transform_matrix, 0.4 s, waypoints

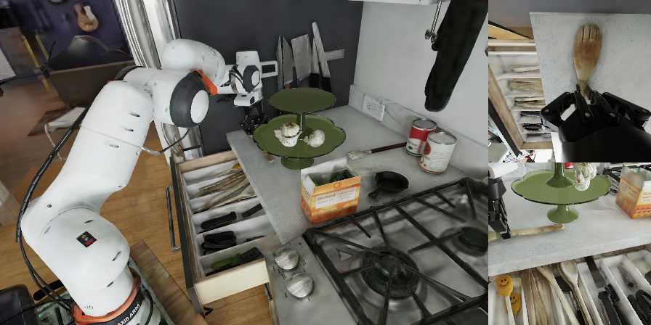R 694 265 21, -2 -6 -100, 90 -43 1, 20. Camera 44 -484 584, 50 66 -56, 75 -66 -11
matrix: 0.432 0.902 -0.016 0.694 0.900 -0.433 -0.056 0.265 -0.058 0.010 -0.998 0.021; gripper: 0.020

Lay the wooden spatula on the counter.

matrix: 0.433 0.901 -0.020 0.694 0.899 -0.434 -0.052 0.266 -0.056 0.004 -0.998 0.021; gripper: 0.000
